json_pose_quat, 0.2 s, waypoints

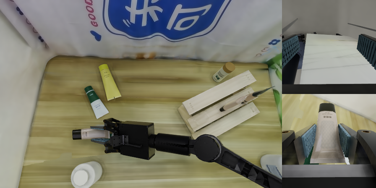R 498 84 82, 24 82 -52, 93 -4 36, 35. L 296 500 473, 27 2 -96, 96 0 27, 84. Camera 427 -28 665, 32 -8 -94, -11 -99 5
{"right": {"position": [0.498, 0.084, 0.082], "rotation": [0.206, -0.568, -0.660, -0.447], "gripper": 0.035}, "left": {"position": [0.296, 0.500, 0.473], "rotation": [0.089, 0.699, 0.702, 0.103], "gripper": 0.084}}

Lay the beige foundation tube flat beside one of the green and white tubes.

{"right": {"position": [0.502, 0.164, 0.037], "rotation": [0.298, -0.669, -0.577, -0.362], "gripper": 0.032}}
